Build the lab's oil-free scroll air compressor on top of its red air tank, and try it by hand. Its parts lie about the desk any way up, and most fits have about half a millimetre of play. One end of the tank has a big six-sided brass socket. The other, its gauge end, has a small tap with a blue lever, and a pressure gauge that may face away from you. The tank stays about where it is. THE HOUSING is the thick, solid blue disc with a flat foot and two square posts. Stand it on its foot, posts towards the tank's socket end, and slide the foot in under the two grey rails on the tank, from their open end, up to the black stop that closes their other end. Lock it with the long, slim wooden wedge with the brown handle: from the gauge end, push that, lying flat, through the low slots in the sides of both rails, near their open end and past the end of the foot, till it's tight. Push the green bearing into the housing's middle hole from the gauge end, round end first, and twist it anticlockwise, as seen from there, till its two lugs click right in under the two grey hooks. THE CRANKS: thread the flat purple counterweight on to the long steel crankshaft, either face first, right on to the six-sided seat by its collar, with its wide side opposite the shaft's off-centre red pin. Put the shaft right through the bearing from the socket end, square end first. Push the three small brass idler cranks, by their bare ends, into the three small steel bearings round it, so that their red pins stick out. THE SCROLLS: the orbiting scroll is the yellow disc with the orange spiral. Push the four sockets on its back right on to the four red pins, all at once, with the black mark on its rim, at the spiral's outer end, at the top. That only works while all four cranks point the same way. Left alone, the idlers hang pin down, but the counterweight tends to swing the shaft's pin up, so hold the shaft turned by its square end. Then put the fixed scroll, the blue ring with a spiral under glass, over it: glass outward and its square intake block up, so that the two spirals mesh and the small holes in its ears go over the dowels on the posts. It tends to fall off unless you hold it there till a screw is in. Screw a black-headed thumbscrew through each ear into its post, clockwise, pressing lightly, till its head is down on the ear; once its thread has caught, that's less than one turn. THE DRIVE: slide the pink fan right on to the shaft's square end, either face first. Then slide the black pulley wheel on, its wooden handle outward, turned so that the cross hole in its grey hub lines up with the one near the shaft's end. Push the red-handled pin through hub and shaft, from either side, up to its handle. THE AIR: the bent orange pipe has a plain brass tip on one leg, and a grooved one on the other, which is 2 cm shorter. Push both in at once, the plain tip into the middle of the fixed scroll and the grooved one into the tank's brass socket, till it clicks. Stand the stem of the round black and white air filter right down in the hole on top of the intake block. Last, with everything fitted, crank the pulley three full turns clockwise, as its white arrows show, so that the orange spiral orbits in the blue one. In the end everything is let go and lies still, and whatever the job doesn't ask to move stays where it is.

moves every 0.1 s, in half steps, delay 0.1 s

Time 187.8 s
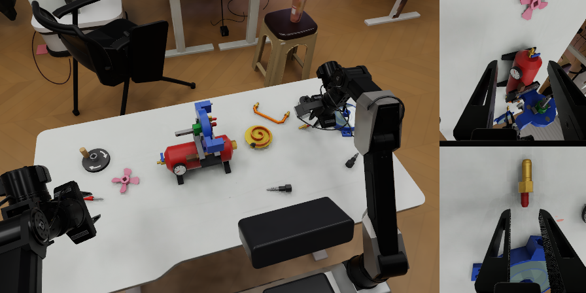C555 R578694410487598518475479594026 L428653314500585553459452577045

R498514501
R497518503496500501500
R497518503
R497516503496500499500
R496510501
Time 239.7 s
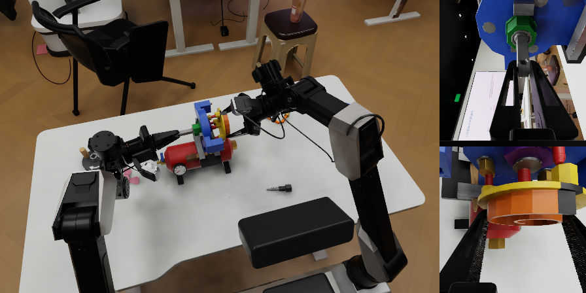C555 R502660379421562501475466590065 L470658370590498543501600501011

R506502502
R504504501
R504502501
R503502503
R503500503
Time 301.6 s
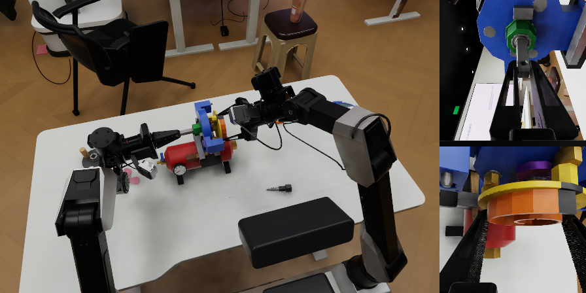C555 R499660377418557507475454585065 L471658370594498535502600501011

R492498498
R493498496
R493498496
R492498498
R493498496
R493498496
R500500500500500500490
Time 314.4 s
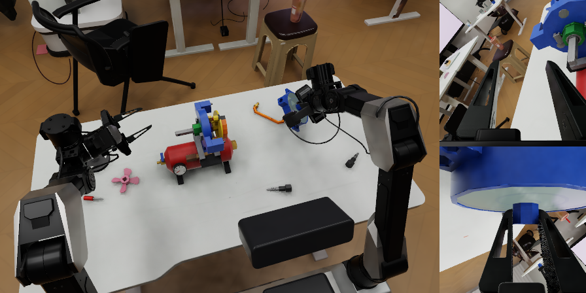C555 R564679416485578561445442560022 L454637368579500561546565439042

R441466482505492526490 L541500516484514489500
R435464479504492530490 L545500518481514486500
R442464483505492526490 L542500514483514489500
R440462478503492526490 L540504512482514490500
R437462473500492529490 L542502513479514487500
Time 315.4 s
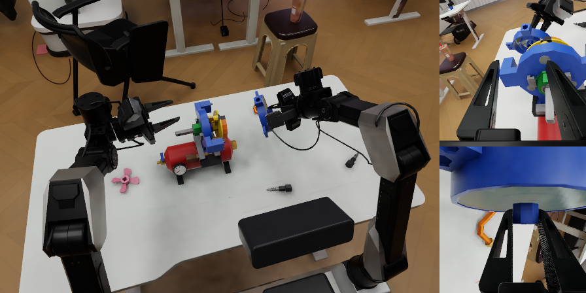C555 R537671403446568549466429561022 L471637373590499544541532415042

R445458461496490528490 L546508507478514491500
R448460464497490524490 L543508504481514492500
R447458461495488524490 L544506505481512492500
R448458457493488525490 L544508505479512492500
R450460458495488524490 L545508503481512494500
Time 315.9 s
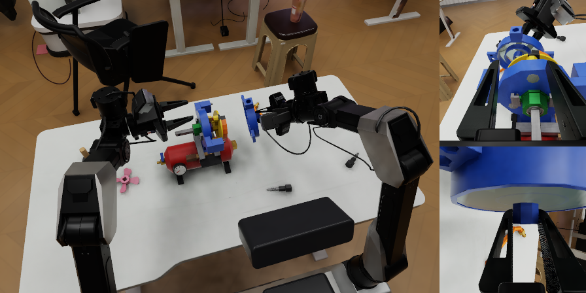C555 R524666392429560537476430567022 L482638375594499534534512407042

R455462462499490518490 L543510504485510495500
R463468470497492516490 L536506505487508496500
R466468473498492514490 L532506503490506497500
R473470479500494513490 L529504502492506498500
R479472487503496509490 L520504502494504498500
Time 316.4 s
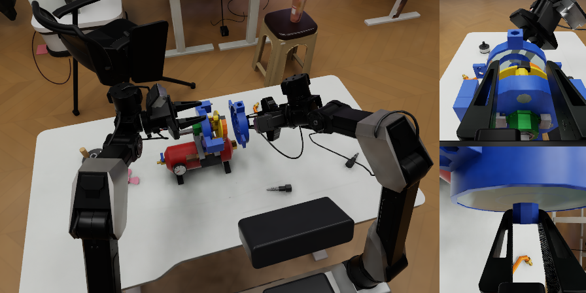C555 R516663384421555528478432571022 L489639375596500529529502404042

R481476492506498508490 L518504503
R480478496507498506490 L518504503
R480480496505498504490 L520502504
R480480496505500504490 L520502504
R480480498505500506490 L520502504
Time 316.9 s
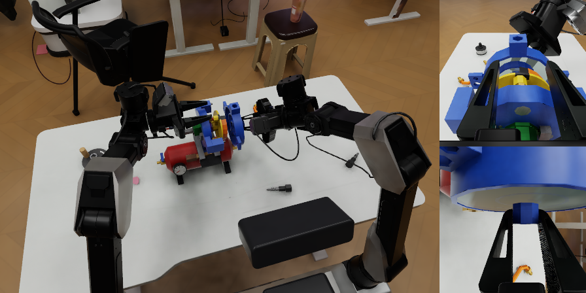C555 R513662383420554527478432570022 L492639376596500529529501404042

R480482498505498506490 L518504503
R485482500505498506490 L514504502
R491480502507500504490 L508504502
R493480502507500504490 L504502501
R493478502507500506490 L504502501
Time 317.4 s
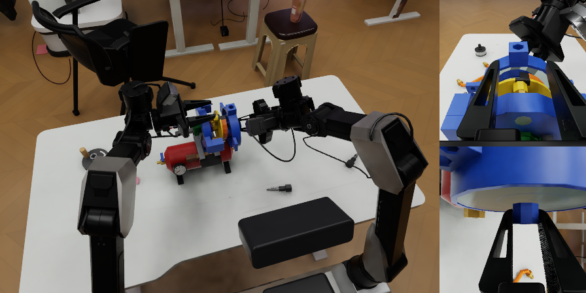C555 R511662382420554527478432570022 L494640377596500528528501404042

R495478503505500506490 L504502499
R495480503505500506490 L504504499
R496484501 L504504499
R498488501
R498494499
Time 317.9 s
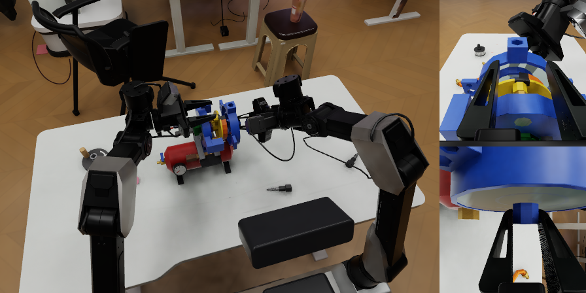C555 R510660382419552528480431569022 L495640377596500528528501404042

hold
hold
R494496498
R488494497
R487496496
R487500496
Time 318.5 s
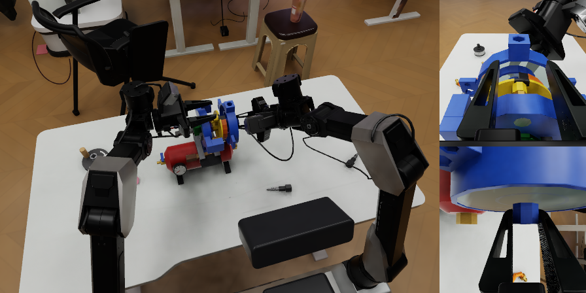C555 R508658381418550528480430568022 L495640377596500528528500404042

R488502497
R487500496
R488498497
R492500498
R494504498
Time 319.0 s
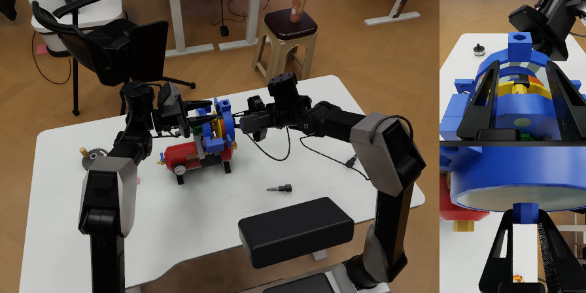C555 R506657381419551529480430568022 L495640377596500528528500404042

R496504499
R496506499
R496506499
R496506499
R496504499
R497502497
R497502497
R497502497
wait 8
R500500500
hold
R498502499
R497504497
R497504497
R497504497
R497502497
R497502497
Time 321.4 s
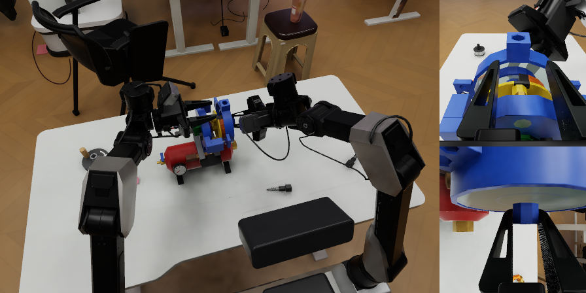C555 R506657381419551529481430569022 L495640377596500528528500404042

R497502497
R497504497
R497502497
R497502497
R498502499
R500500500
R496502499
R497504497
R497502497
R497502497
R497502497
R497502497
R497502497
R497502497
R497502497
R497502497
R499508498
R502514499
R499506498
R495498496
R499494502
R501494504
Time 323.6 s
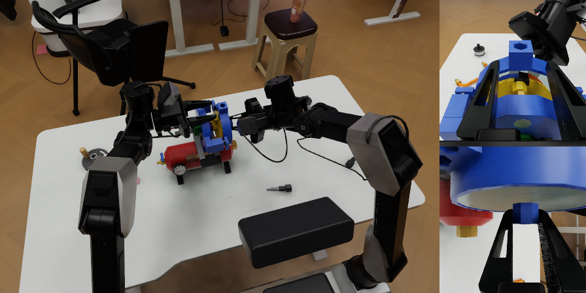C555 R505659380419552528479431569022 L495640377596500528528500404042

R497496503
R496498501
R492496500
R492496500
R490496499
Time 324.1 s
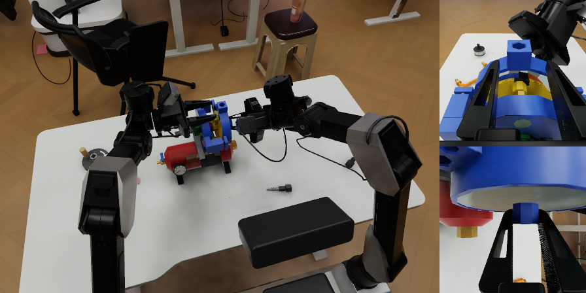C555 R504658380419552529480431570022 L495640377596500528528500404042

R488496498
R500500500500500500490
hold
R500500500
R502500499
R504500499
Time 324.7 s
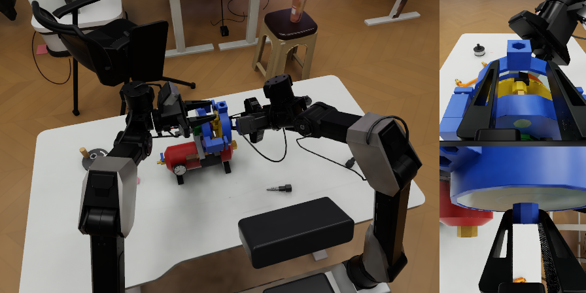C555 R504658380420552529480431570022 L495640377596500528528500404042

R504500499
hold
hold
R506498502502498501490
R509494505506498500490
R508494502
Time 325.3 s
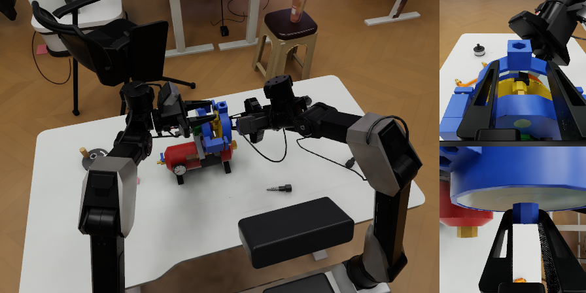C555 R505659380419552529480430569022 L495640377596500528528500404042

R506492502
R506492502
R504492501
R504492501
R504492501
R503492503
R501494502
R501496502
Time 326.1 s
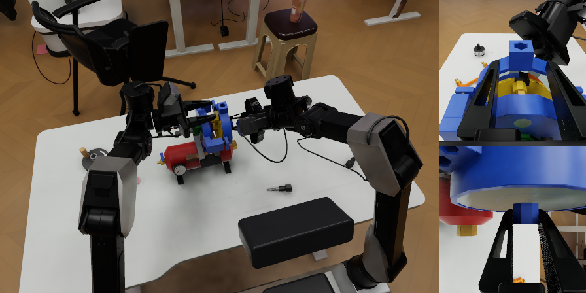C555 R505659380419552529479430569022 L495640377596500528528500404042

R499498502
R498498501
R496498501
R494500498
R494502498
R496504499
R496504499
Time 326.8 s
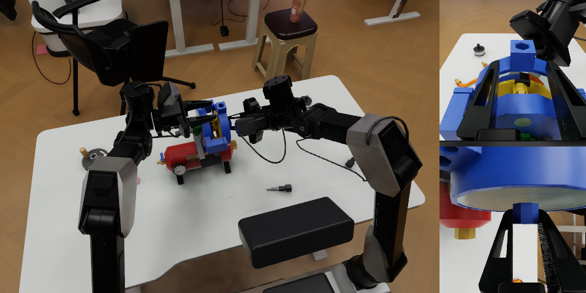C555 R504658380419551529480429568022 L495640377596500528528500404042

R496504499
R496504499
R494504498
R492506498
R494506498
R494504498
R494504498
R494504498
R494502498
R494502498
R494504498
R494502498
R494502498 L510500503
R494502498 L519500508
R494504498 L523502507
R494502498 L522502504
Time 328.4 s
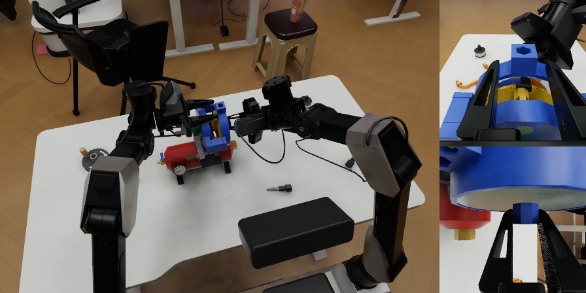C555 R503658380419551530480429568022 L497640378596500528528501404042

R494502498 L517502505
R494504498 L510502503
R494502498 L510502503
R494502498 L511502505
R494504498 L515502505
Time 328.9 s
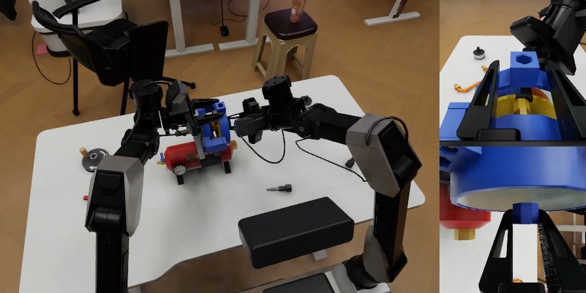C555 R503658380419551530480429568022 L500640378596500528528501404042

R496504499 L510502503
R496502499 L504502501
R494502498
R494504498
R496502499
R494502498
R494502498
R496504499
R494504498
R494502498 L500500500498500499460
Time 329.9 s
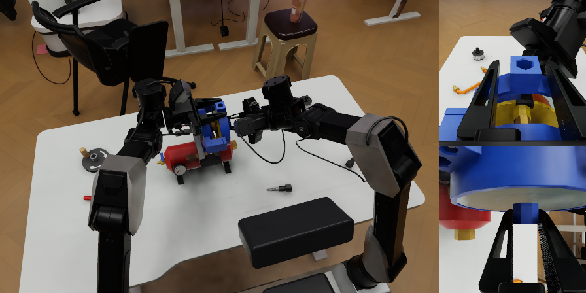C555 R503658380419551530480429568022 L501640379596500528528501404042

R494502498 L500500500498500499460
R496504499 L500500500500500500472
R495502496 L500500500500500500477
R494502498 L500502500500500500477
R494504498 L500500500500500500477
R495504496
R495502496
R494502498
R496502499
R495502496
R495504496
R494504498
R494502498
R501500498500500500520
R504500499500500500520
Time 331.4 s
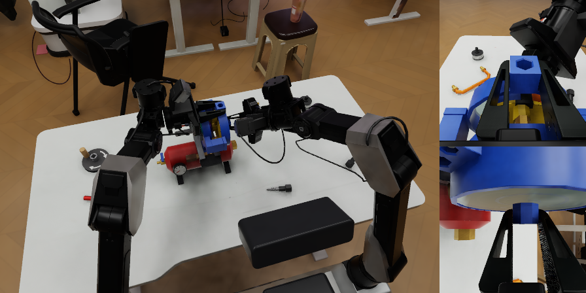C555 R503658380419551530480429568023 L501640379596500528528500404024

R504502499500500500517
R509506505
R508504507
R508504507
R508502507
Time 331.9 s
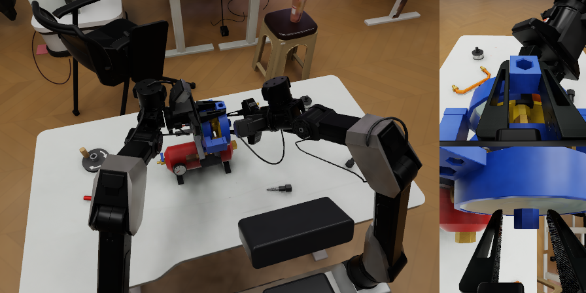C555 R503658379419551529480429567040 L501640379596500528528500404024

R507504506
R507504506
R507504506
R505504504
R503502503
R503502503
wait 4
R512494495
R523488492
R542474485
R556466479
R565492484493500494500
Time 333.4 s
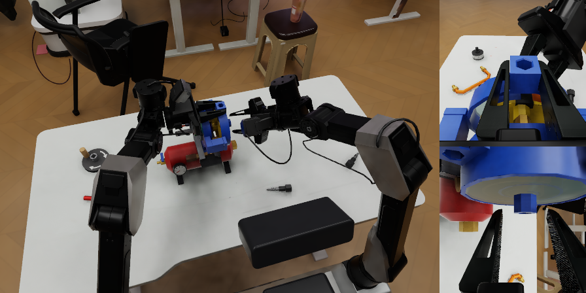C555 R510654377419551529480429567040 L501640379596500528528500404024

R567522491490500491500
R566546497486500490500
R564556494482500490500
R560554495482500490500
R560554495482500490500
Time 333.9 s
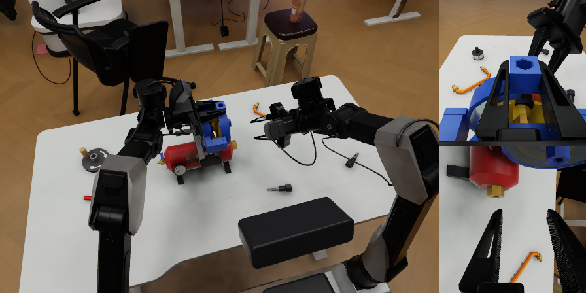C555 R525662375423559522474438574040 L501640379596500528528500404024

R537534496487500494500
R538536492487500496500
R544542486484498497500
R558556486476500495500
R538538492485502495500
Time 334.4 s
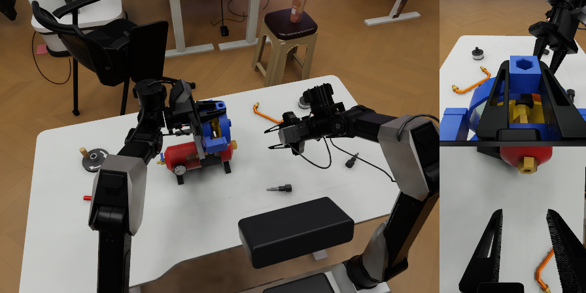C555 R535670373424564515471447580040 L501640379596500528528500404024

R537536488484502497500
R544540478479500500500
R560550474475502501500
R540536485484504499500
R537534480480504503500
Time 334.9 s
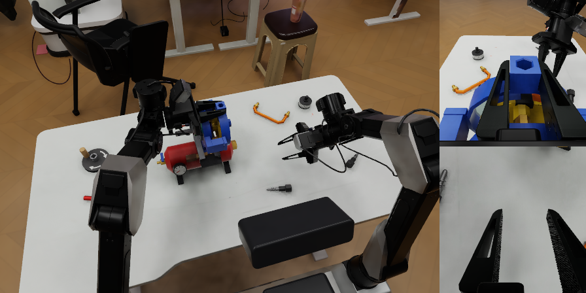C555 R547680369425566506472461588040 L501640379596500528528500404024

R543534469477502508500
R554540466473506507500
R555538462471510508500
R553534455469510514500
R537526465476508510500
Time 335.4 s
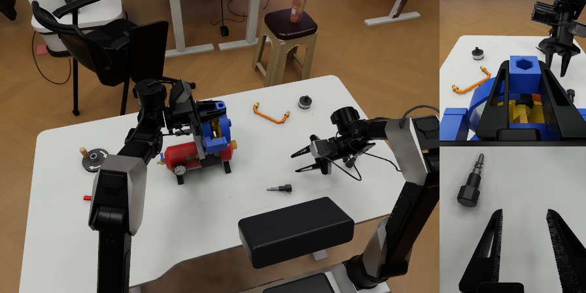C555 R557687361419559496478477595040 L501640379596500528528500404024

R533520466476510512500
R530514463476512518500
R528514471480512513500
R521512473480512513500
R515508471480512517500
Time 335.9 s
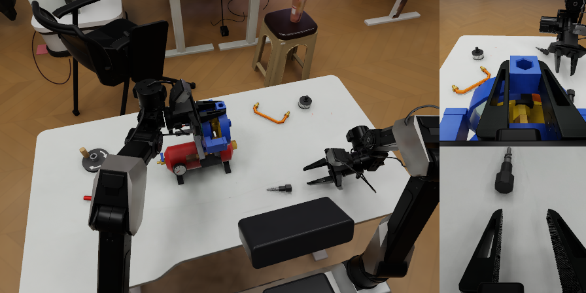C555 R563690355413550494488490599040 L501640379596500528528500404024

R515510471481512515500
R502512480487508509500
R491510487492506506500
R486510492496504505500
R488508492
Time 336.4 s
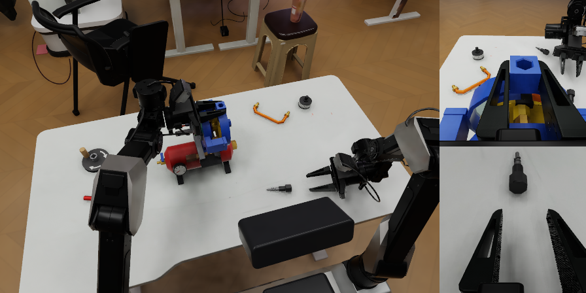C555 R564692350409541497497500600040 L501640379596500528528500404024

R485508494
R485506495
R483506495
R488504497
R493502496
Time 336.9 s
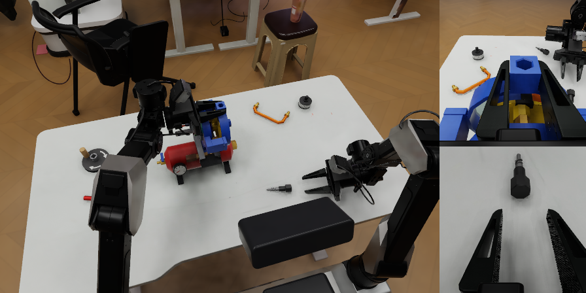C555 R562694350409540497497500600040 L501640379596500528528500404024

R497500497
hold
hold
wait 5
R485504500
R471510498
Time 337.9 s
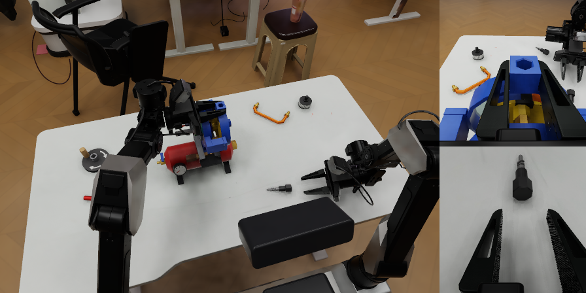C555 R561694350408540497497500600040 L501640379596500528528500404024

R466514494
R471514493
R476512495
R480510496
R484510497
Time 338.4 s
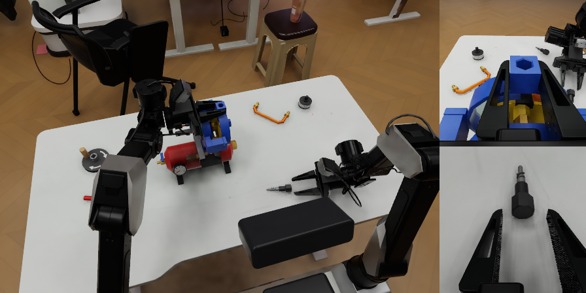C555 R554696349408539497497499600040 L501640379596500528528500404024

R486510498
R490508499
R490510497
R488510498
R492508498
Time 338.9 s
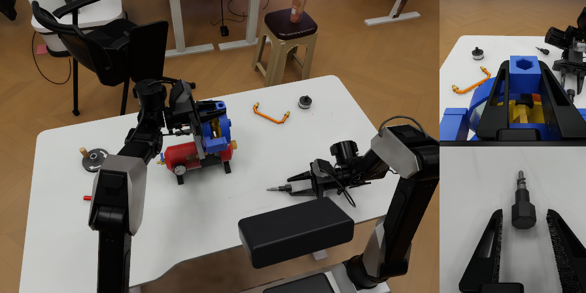C555 R550697349408539497497499600040 L501640379596500528528500404024

R496506499
R500504500
R500504500
R500504500
R500504500
hold
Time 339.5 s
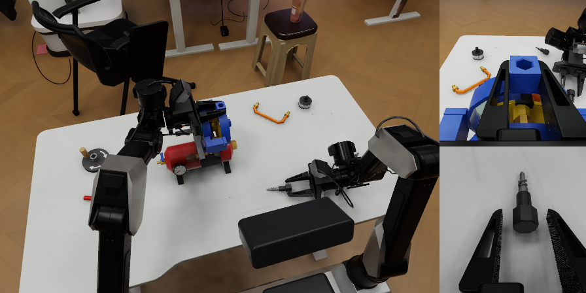C555 R550697349408540497497499600040 L501640379596500528528500404024

hold
hold
hold
R500502500500500500460
R502500501500500500460
R500500500500500500474
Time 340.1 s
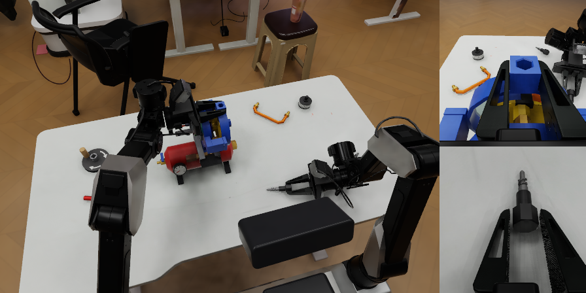C555 R550698349408540497497500600021 L501640379596500528528500404024

R500500500500500500480
R500500500500500500480
R500500500500500500480
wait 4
R502488501
R500476500
R496456507504498501490
R491440516508496502490
